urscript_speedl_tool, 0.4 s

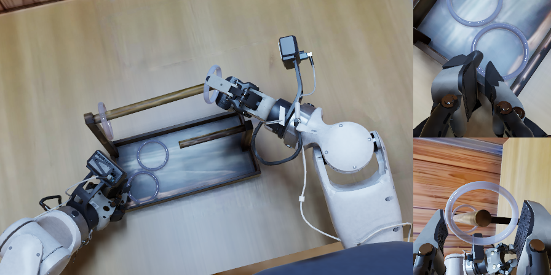R 17 780 323, -84 15 52, 27 95 17, 68. L -167 974 175, 46 69 56, 77 0 -63, 2. Camera 1024, 0 96 28, 100 0 0

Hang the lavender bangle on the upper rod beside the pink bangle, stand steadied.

speedl(in_tool([-0.082, -0.041, 0.074, 0.00, -0.01, 0.00]), a=5) # right
rq_move(141) # right
speedl(in_tool([0.000, 0.000, 0.000, 0.00, 0.00, 0.00]), a=5) # left
rq_move(249) # left
